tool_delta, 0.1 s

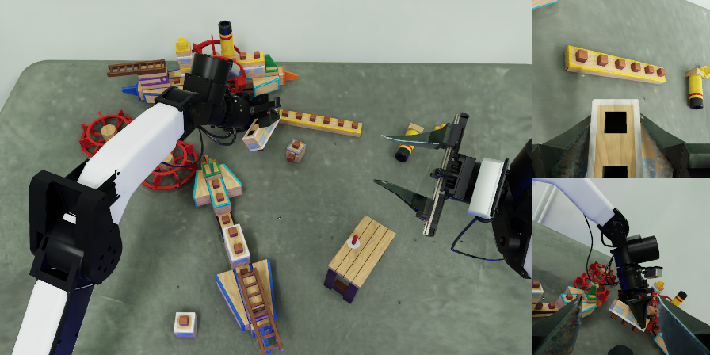R 171 453 355, -94 3 35, 28 -55 79, 57. L 9 603 580, 64 61 46, 76 -58 -29, 31. Camera 708, 0 81 58, 100 0 0

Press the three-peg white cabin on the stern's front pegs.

R504494500501505488501 L495532491486497482469
